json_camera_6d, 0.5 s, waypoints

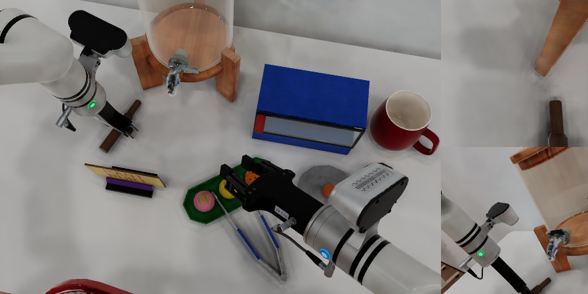R 28 32 617, -68 -45 58, 73 -29 62, 36. L -192 -41 811, 8 25 97, 87 46 -19, 37. Camera 754, 0 -39 -92
{"right": {"position": [0.028, 0.032, 0.617], "rotation": [0.116, -0.843, -0.525, 0.725, -0.289, 0.625], "gripper": 0.036}, "left": {"position": [-0.192, -0.041, 0.811], "rotation": [0.492, -0.853, 0.175, 0.866, 0.460, -0.194], "gripper": 0.037}}

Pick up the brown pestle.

{"right": {"position": [0.028, 0.032, 0.617], "rotation": [0.108, -0.847, -0.520, 0.727, -0.290, 0.622], "gripper": 0.036}, "left": {"position": [-0.189, -0.040, 0.819], "rotation": [0.490, -0.854, 0.175, 0.867, 0.458, -0.195], "gripper": 0.038}}
